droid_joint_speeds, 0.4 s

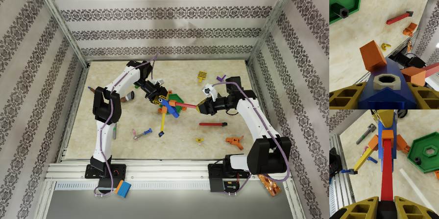R joints 3 75 59 -52 -53 -31, 257 -159 211, 16 82 -55, 76 -46 -46, 16. L joints -21 128 113 -81 56 -14, 327 14 166, -38 -73 -57, 7 -63 77, 38. Camera -173 -11 966, 49 2 -87, 0 -100 -2

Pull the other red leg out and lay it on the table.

[0.01, -0.01, 0.00, 0.00, 0.00, 0.01, 1.00, 0.01, -0.01, 0.00, 0.00, -0.02, 0.00, 1.00]
